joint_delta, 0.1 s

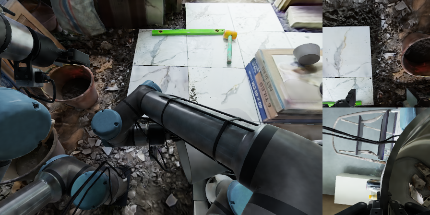R joints 141 -76 107 -32 -136 83, 205 -98 292, 11 -99 -1, -11 0 -99, 8. L joints 72 -127 113 -104 -82 -16, 374 317 431, 49 -1 -87, 0 100 -1, 87. Camera 68 9 770, 43 5 -90, 6 -100 -2

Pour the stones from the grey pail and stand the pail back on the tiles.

R509519492514508522492
